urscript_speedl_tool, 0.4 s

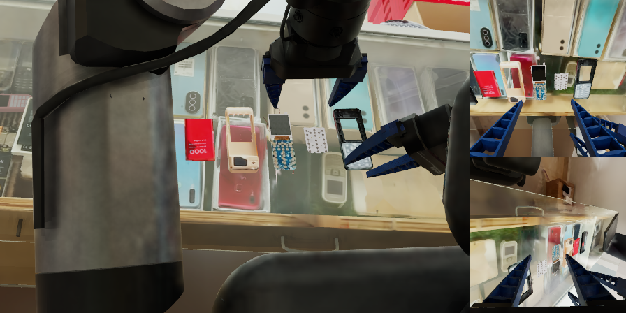R 261 617 353, -67 74 -5, -74 -67 -6, 60. L 171 588 439, 5 100 -1, 100 -5 8, 79. Camera 690, 10 86 50, 99 -12 0

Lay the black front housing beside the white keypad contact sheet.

speedl(in_tool([0.000, 0.000, 0.000, 0.00, 0.00, 0.00]), a=5) # right
rq_move(104) # right
speedl(in_tool([0.005, -0.039, -0.020, 0.07, -0.01, 0.00]), a=5) # left
rq_move(54) # left
